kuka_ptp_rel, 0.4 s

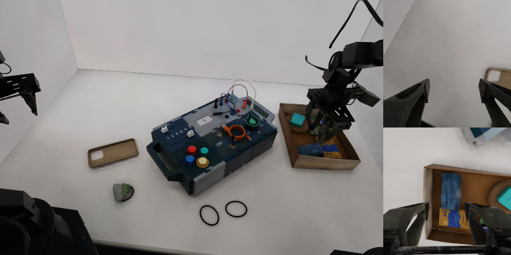R joints 0 21 14 -2 60 81, 388 -293 102, -12 -2 -99, 98 18 -12, 54. L joints 36 -4 35 -1 48 -1, 271 479 180, 14 9 -99, 57 -82 1, 59. Camera -95 -9 586, 68 10 -72, 14 -99 0

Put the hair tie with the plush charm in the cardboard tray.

R: PTP_REL {A1 11.49, A2 -8.94, A3 10.38, A4 3.30, A5 -4.03, A6 -23.06}
R: GRIP(70.4)
L: GRIP(58.9)
